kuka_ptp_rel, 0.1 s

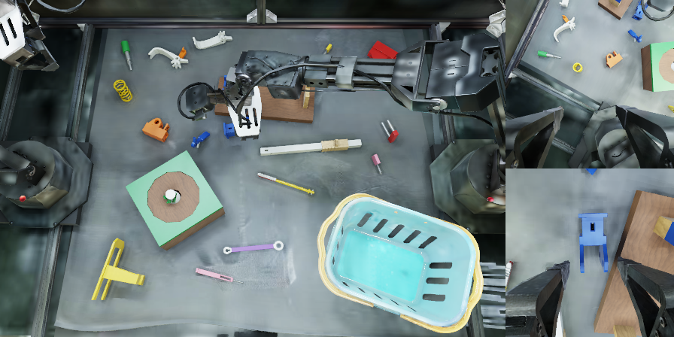R joints -16 34 -16 2 66 -23, 133 32 49, 0 8 -100, 99 13 1, 48. L joints 63 -40 25 -9 92 33, 156 362 283, 12 -23 -97, -88 -48 1, 62. Camera -248 -5 862, 32 2 -95, 2 -100 -2

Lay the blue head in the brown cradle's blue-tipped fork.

R: PTP_REL {A1 0.03, A2 0.34, A3 -0.06, A4 0.00, A5 -0.29, A6 0.02}
R: GRIP(46.8)
